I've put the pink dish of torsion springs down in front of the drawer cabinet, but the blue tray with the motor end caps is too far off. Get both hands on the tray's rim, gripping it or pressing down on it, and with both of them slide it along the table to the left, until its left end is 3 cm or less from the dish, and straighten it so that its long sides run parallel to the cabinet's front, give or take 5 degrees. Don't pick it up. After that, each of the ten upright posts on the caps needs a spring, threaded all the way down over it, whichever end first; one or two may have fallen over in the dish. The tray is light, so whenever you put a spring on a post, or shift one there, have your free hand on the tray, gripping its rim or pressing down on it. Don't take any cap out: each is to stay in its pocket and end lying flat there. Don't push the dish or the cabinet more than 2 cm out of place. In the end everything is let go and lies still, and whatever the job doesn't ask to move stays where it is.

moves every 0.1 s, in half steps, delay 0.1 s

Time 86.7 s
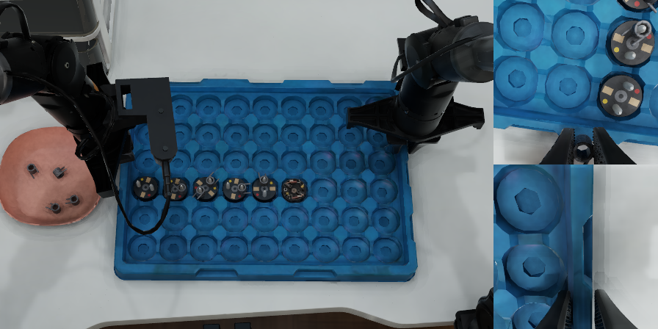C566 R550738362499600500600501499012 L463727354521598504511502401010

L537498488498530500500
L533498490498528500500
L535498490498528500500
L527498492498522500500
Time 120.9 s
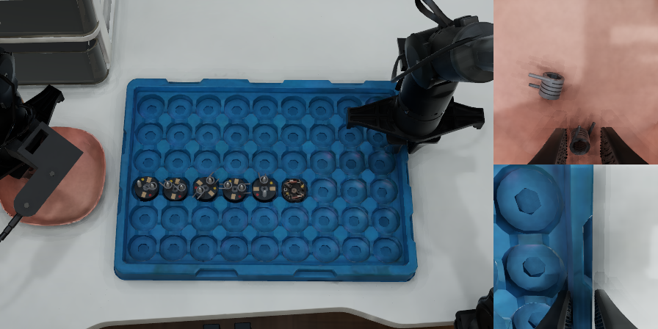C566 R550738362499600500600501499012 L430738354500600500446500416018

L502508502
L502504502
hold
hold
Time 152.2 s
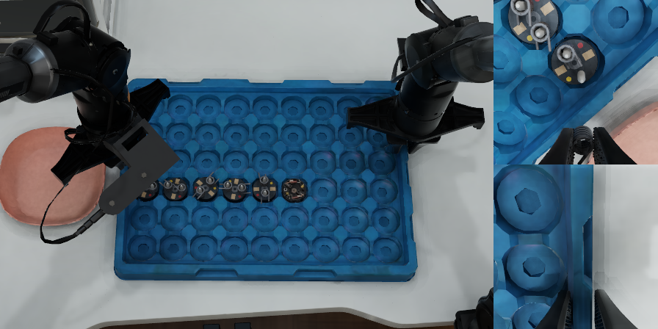C566 R550738362499600500600501499012 L461728352501600502429502430010

L519506485498504500500
L519506485
L517504487
L513502491
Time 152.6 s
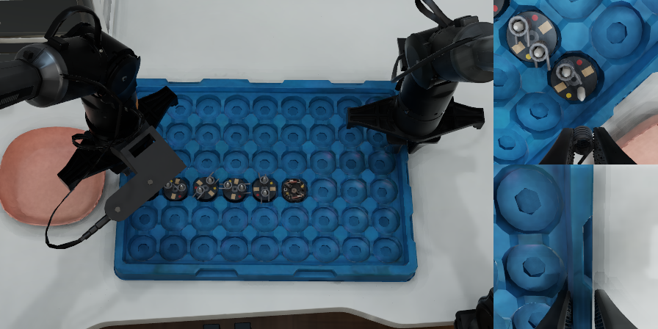C566 R550738362499600500600501499012 L463729350500600501428501431010

L509500493
L506500494
L506500494
L506500494
L504500494
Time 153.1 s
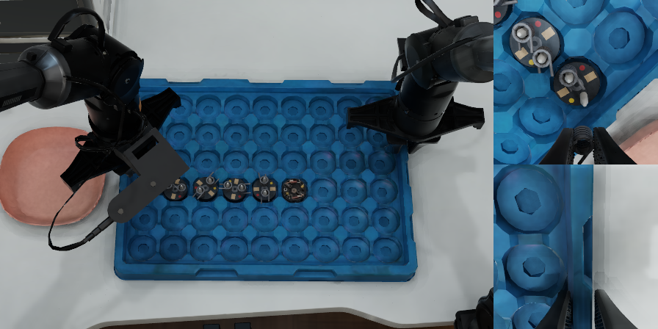C566 R550738362499600500600501499012 L464729350500600501427501431010

L504500496
hold
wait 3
L500506496
L501512492
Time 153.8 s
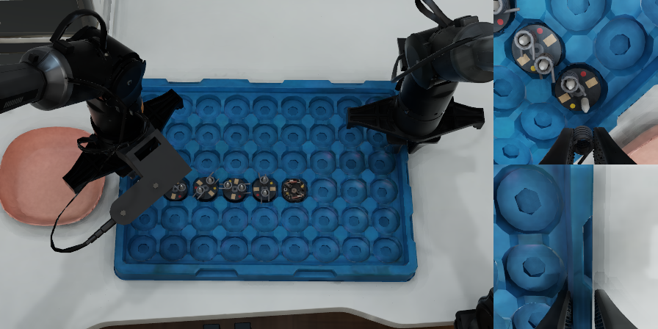C566 R550738362499600500600501499012 L465729349501600501427501431010

L503514492
L502512494
L502512496
L500514498
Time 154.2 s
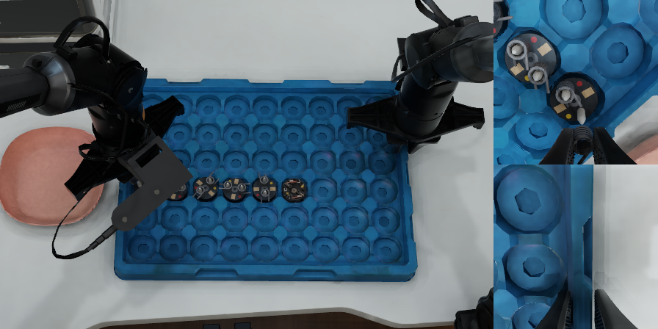C566 R550738362499600500600501499012 L465731348501600501427501431010

L500514500
L500508500
hold
hold
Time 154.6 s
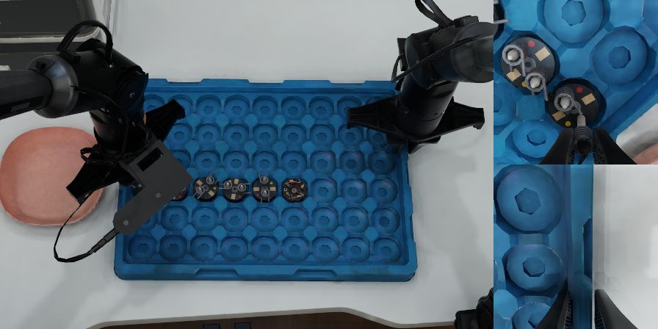C566 R550738362499600500600501499012 L465732348501600501428501431010

hold
L500504500
L498508500
L498508500
L498508500
L500508502
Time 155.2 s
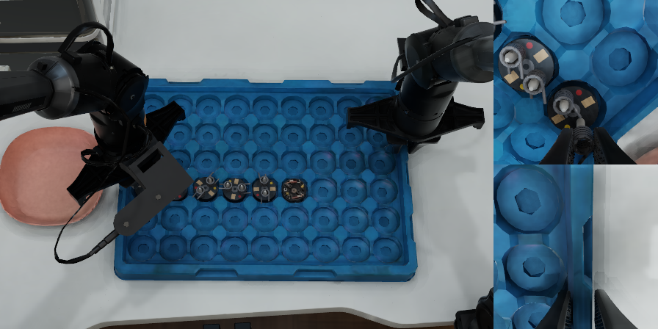C566 R550738362499600500600501499012 L465733348501600501428501431010

L500508502
L500506502
hold
hold
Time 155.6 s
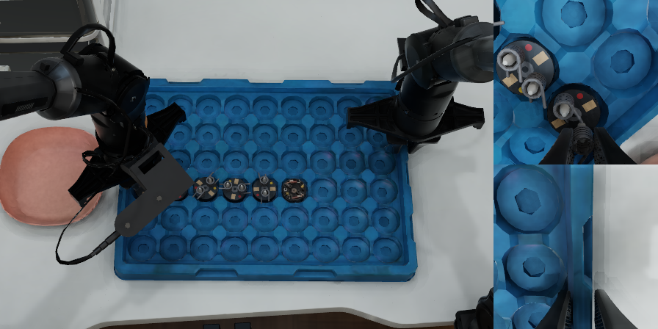C566 R550738362499600500600501499012 L465734348501600501428501431010

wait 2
L498502502
L498504500
L498504500500500500509
L498502500500500500509
L498502500500500500506
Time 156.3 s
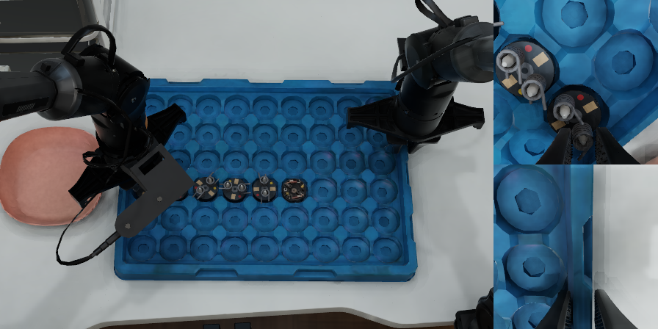C566 R550738362499600500600501499012 L465735348501600501428501431013

hold
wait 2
L498482502
L498464502
L504452500500492500500
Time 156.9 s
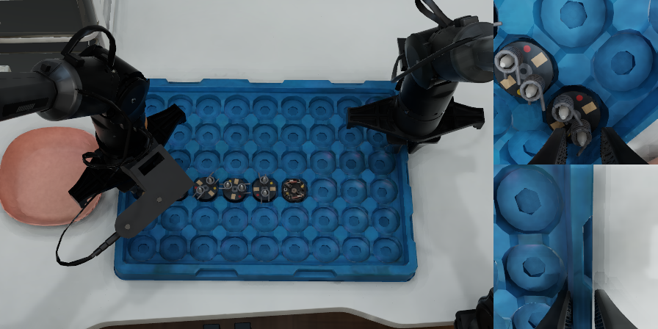C566 R550738362499600500600501499012 L465735348501600500428501431018

L510444501500482500500
L516452501500468498500
L520462499500458498500
L524468498500452498500
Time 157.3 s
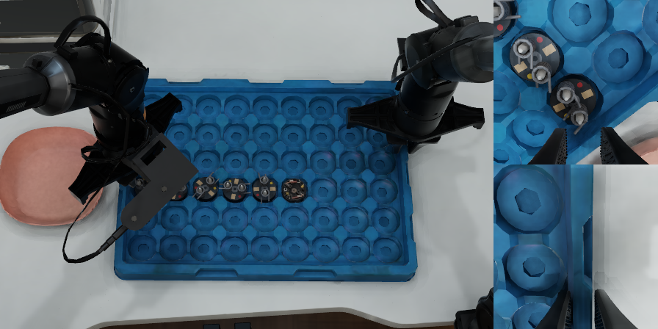C566 R550738362499600500600501499012 L466729348500600500436500424018

L526470496500450498500
L526470496500450498500
L526472496500450498500
L526472498500450498500
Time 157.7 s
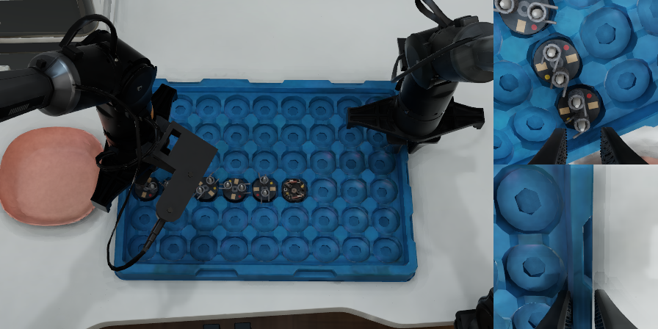C566 R550738362499600500600501499012 L468727347499600500455499410018

L528472498502450496500
L528470498502450496500
L528470498502450496500
L528470498500450496500
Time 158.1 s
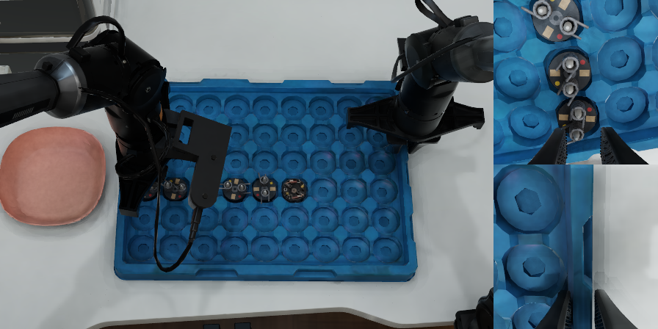C566 R550738362499600500600501499012 L471725346499600500482500402018

L528470498500450496500
L528470496500450496500
L526470496502448498500
L526470496502448498500
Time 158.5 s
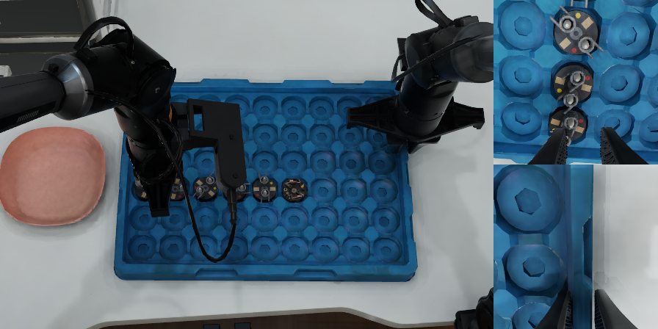C566 R550738362499600500600501499012 L475723346499600500513500401018

L526470498502450496500
L526468500502450496532
L526468500502452496532
L526468500502450498519
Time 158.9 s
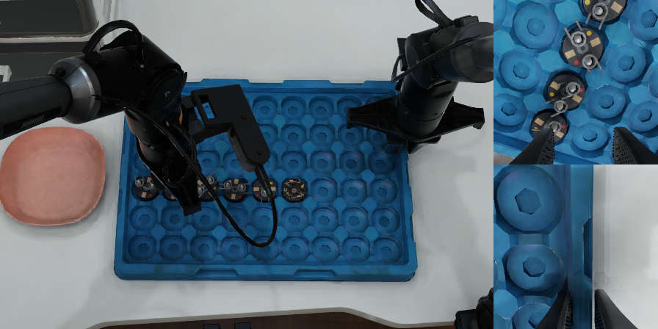C566 R550738362499600500600501499012 L478721345499600500540500409040

L526470500502450498500
L526470500502450498500
L524470500502452498500
L524472500502452498500
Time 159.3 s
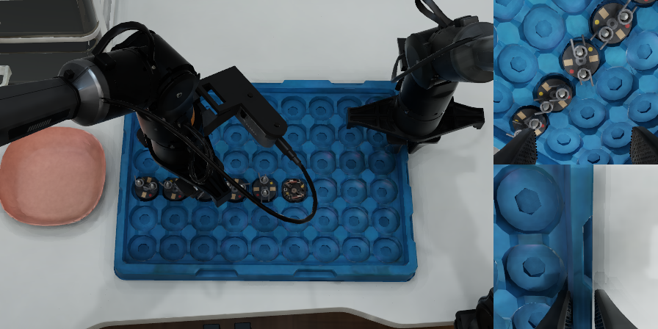C566 R550738362499600500600501499012 L481719344499600499565500424050

L524472500502452498500
L524472500502452498500
L524474500502450498500
L516478499502466500500
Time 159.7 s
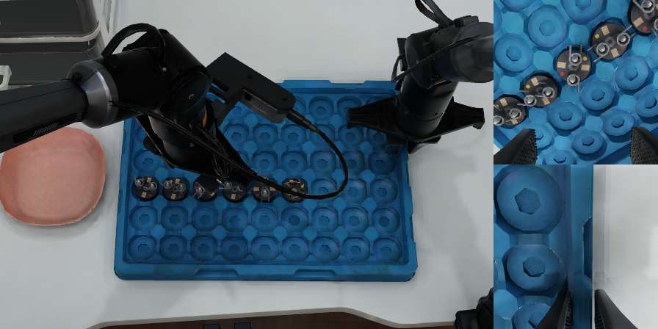C566 R550738362499600500600501499012 L485716343500600499583500444050

L510484501502484500500
L504488502
L504490502
L504490502
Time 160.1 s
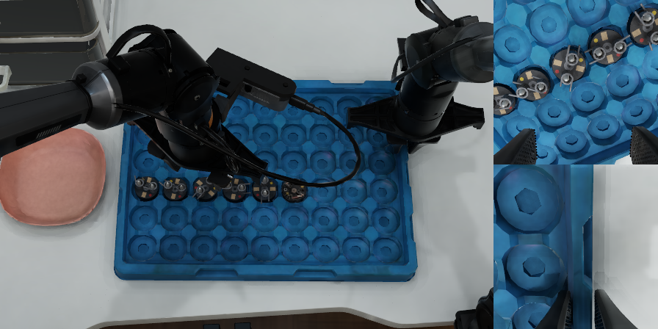C566 R550738362499600500600501499012 L486715343500600499589500454050

L504490502
L504490502
L502492502
L502494502
L502496502
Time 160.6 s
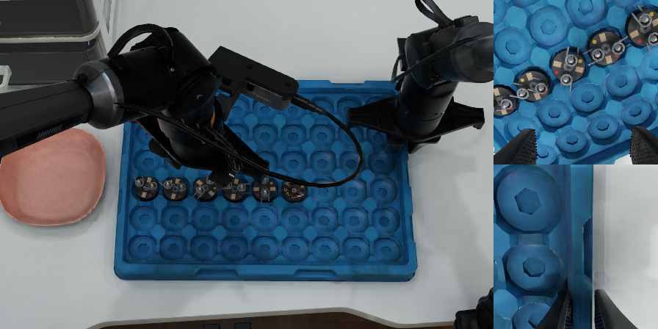C566 R550738362499600500600501499012 L486715343500600500589500453050

hold
hold
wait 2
R500500500500498500514
hold
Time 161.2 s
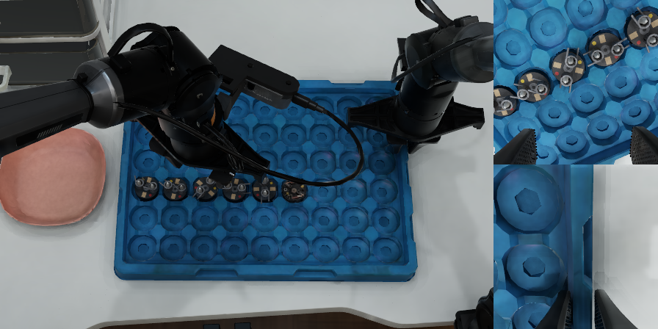C566 R550738362499600500600501499012 L486714344500600500589500453050

R500500500500498500507
hold
R502498496
R502498496
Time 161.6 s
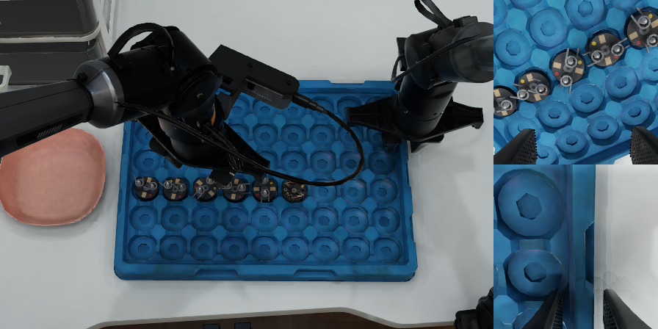C566 R550738362498600501600502499022 L486714344500600500589500453050

R502498496
R500498496
R500482496
R502466498
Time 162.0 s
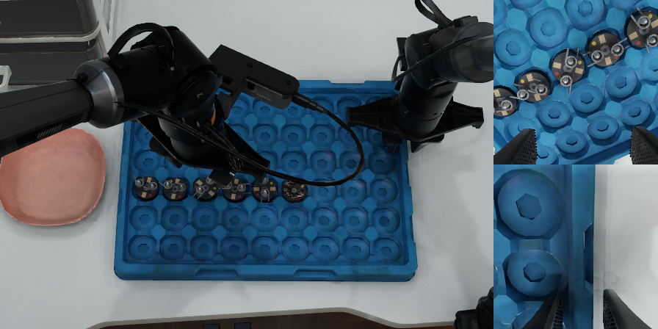C566 R550738362499600501600501500022 L486714344500600500589500453050

R506446498500500500528
R508432501500500500528
R516424503502500500516
R520420501
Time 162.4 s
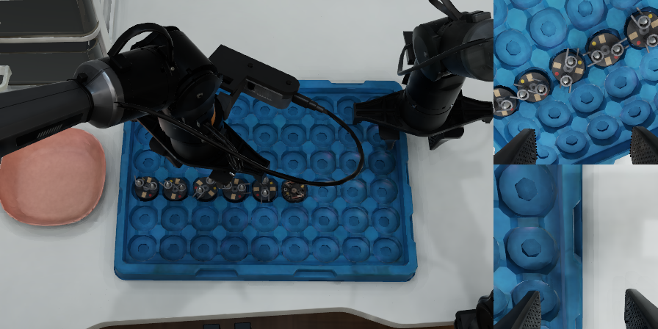C566 R552731361500600499600500501048 L486714344500600500589500453050

R524420498
R526422498
R518444501
R508466505
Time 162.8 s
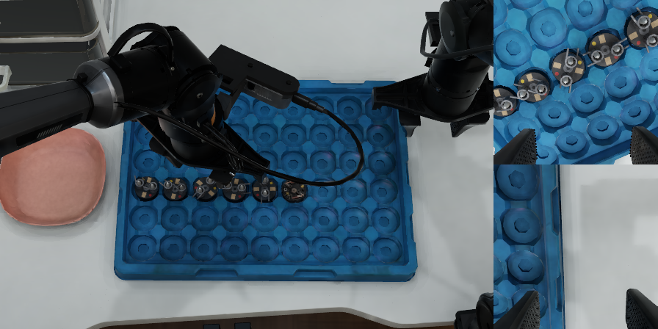C566 R556721360500600499600500500048 L486714344500600500589500453050

R500482506
R497488508
R495488510
R497490508
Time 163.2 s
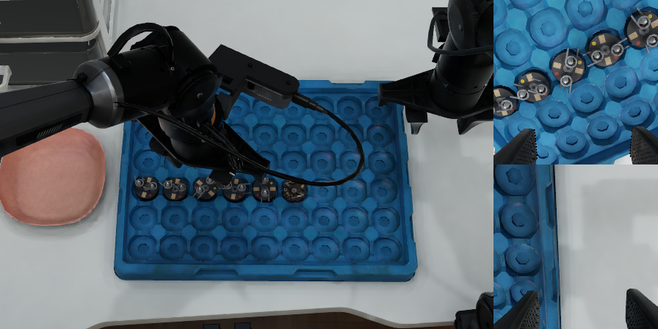C566 R557718359500600499600500501048 L486714344500600500589500453050

R498494506
hold
hold
hold
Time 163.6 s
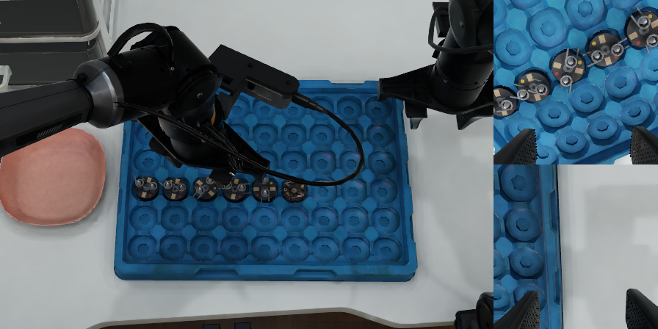C566 R557717360499600501600501500048 L486714344500600500589500453050

hold
hold
hold
hold
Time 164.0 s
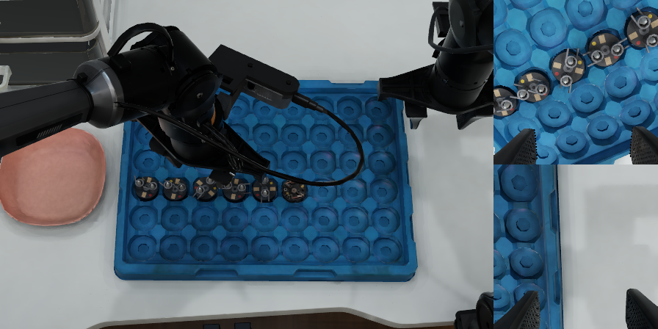C566 R557717360499600501600501500048 L486714344500600500589500453050

hold
hold
hold
hold
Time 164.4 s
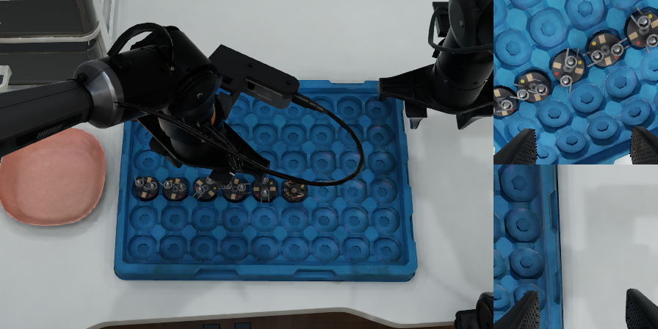C566 R557717360499600501600501500048 L486714344500600500589500453050

hold
hold
hold
hold
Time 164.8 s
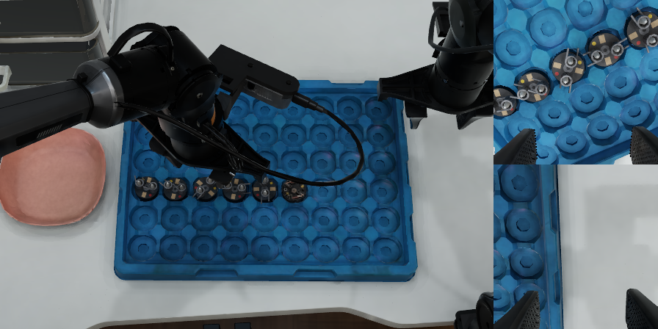C566 R557717360499600501600501500048 L486714344500600500589500453050

done
